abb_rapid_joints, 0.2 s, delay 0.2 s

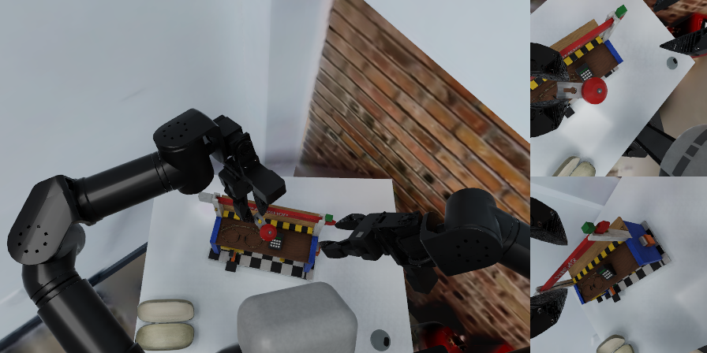R joints 43 -112 -71 -131 35 -61 28, 325 -114 375, 25 45 -86, -75 65 12, 56. L joints -115 41 -97 -106 37 18 -88, 367 55 377, -30 -21 -93, -65 76 4, 21. Camera 75 47 1248, 41 -1 -91, 1 -100 2
T_ROB_R: MoveAbsJ [43.4,-112.4,-71.4,-131.0,35.2,-60.6,28.0], vmax, fine, tool0;
T_ROB_R: g_MoveTo 55.8;
T_ROB_L: MoveAbsJ [-114.6,40.7,-97.4,-106.1,36.8,17.5,-88.0], vmax, fine, tool0;
T_ROB_L: g_MoveTo 21.5;

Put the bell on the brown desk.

T_ROB_R: MoveAbsJ [47.2,-103.3,-72.8,-132.5,50.7,-65.9,15.0], vmax, fine, tool0;
T_ROB_R: g_MoveTo 56.2;
T_ROB_L: MoveAbsJ [-116.8,44.9,-98.6,-112.1,30.4,13.7,-87.6], vmax, fine, tool0;
T_ROB_L: g_MoveTo 0.0;
